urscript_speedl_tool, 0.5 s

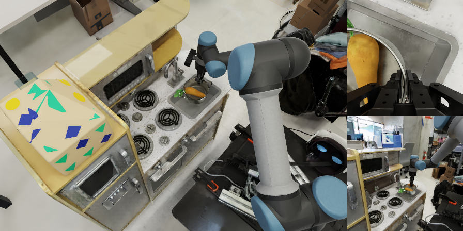R 132 1089 848, -3 100 1, 37 0 93, 6. Camera 1226, 0 86 51, 100 0 0

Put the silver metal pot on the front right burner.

speedl(in_tool([-0.002, 0.001, -0.006, 0.00, 0.00, 0.04]), a=5)
rq_move(255)
